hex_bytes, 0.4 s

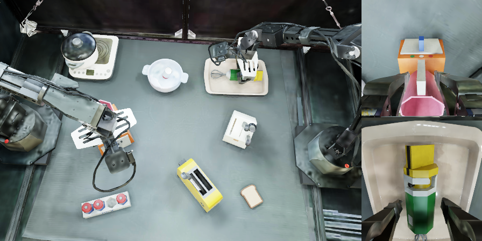R 223 851 566, -8 100 1, -2 1 -100, 53. L -182 733 297, -10 98 19, -89 0 -45, 36. Camera 877, 2 91 41, 100 -2 0

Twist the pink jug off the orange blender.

80080080080080080018C7FE7F580C8028037FBFFF
